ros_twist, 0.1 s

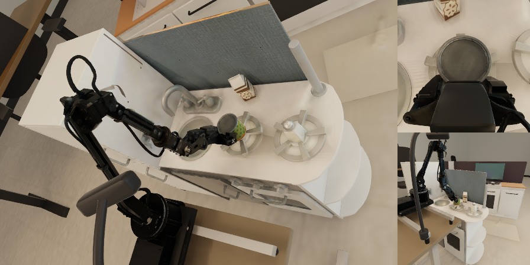R 257 -51 75, 56 -12 -82, -19 -98 2, 51. Camera 4 -500 700, 30 63 -72, 25 -78 -58

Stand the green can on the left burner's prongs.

twist: {linear: {x: -0.010, y: 0.005, z: -0.038}, angular: {x: -0.01, y: 0.00, z: 0.04}}
gripper: {position: 0.045}
